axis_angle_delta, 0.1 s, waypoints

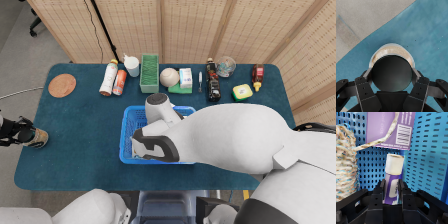R 285 53 50, -32 -4 -95, -94 -10 32, 22. L 279 669 104, 0 -3 -100, 84 -55 2, 64. Camera 146 7 839, 38 3 -92, 9 -100 0

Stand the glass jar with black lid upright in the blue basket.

right position: 1.7 -0.1 7.1; rotation: 0.11 0.79 -0.61 1.1; gripper: 0.0
left position: 0.0 -1.0 9.8; rotation: 0.97 0.03 0.22 1.6; gripper: 2.4
